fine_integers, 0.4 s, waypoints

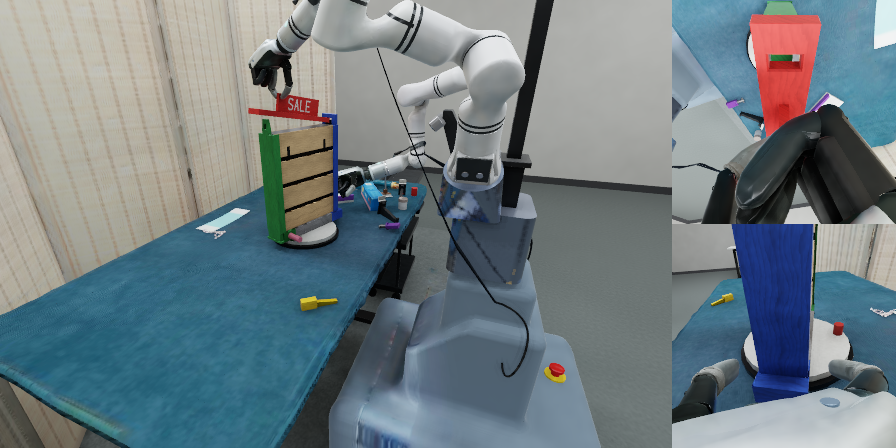R 433 -171 99, 14 96 -25, 99 -16 -5, 80, tips -5 77 140, -13 144 153, -15 87 76, -34 79 72, -51 80 66. L 500 51 423, -9 -33 -94, 94 -34 2, 9, tips 0 96 115, 21 111 146, 21 87 84, 37 78 73, 54 80 67. Camera 1 906 486, 34 -85 -40, -93 -37 -1
43258,-17108,9947,-15404,-12655,-11360,7977,-474,7668,13994,-1290,14421,15280,-1541,8678,7637,-3421,7867,7248,-5137,8019,6619,50029,5053,42304,23706,16584,-3988,939,17,9584,11535,2098,11065,14597,2123,8669,8372,3704,7765,7260,5435,8027,6733

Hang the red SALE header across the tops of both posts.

43301,-17097,9924,-15411,-12642,-11339,8535,-467,7797,13912,-1307,14275,15290,-1540,8679,7636,-3421,7867,7247,-5137,8019,6619,49685,4264,42307,23701,16567,-4006,0,18,9581,11544,2098,11048,14590,2123,8669,8372,3700,7768,7250,5433,8028,6729
